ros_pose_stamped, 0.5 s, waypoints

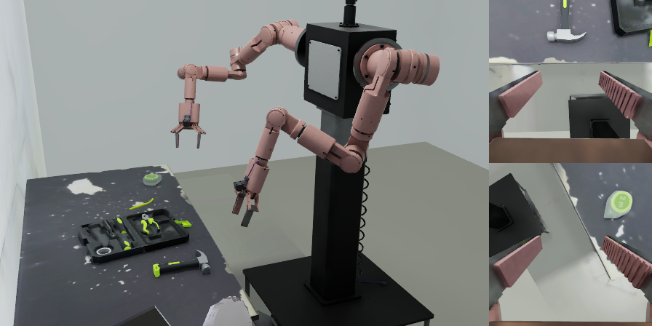R 457 -469 125, 16 31 -94, 87 -49 -1, 81. L 490 249 125, 34 -1 -94, -5 -100 0, 81. Base. Camera 1000 1640 850, -33 -88 -34, -94 35 0
right_pose: {position: {x: 0.4566, y: -0.4686, z: 0.1246}, orientation: {x: -0.851, y: -0.495, z: -0.149, w: 0.094}}
right_gripper: {position: 0.0814}
left_pose: {position: {x: 0.4902, y: 0.2495, z: 0.1250}, orientation: {x: 0.984, y: -0.024, z: 0.175, w: 0.003}}
left_gripper: {position: 0.0811}
base: {forward: 0.0000, left: 0.0000, turn_left: 0.000}

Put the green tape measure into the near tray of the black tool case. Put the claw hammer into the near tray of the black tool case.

right_pose: {position: {x: 0.4560, y: -0.4683, z: 0.1243}, orientation: {x: -0.850, y: -0.496, z: -0.149, w: 0.095}}
left_pose: {position: {x: 0.4902, y: 0.2503, z: 0.1248}, orientation: {x: 0.984, y: -0.023, z: 0.175, w: 0.003}}
base: {forward: 0.0248, left: 0.0024, turn_left: 0.000}
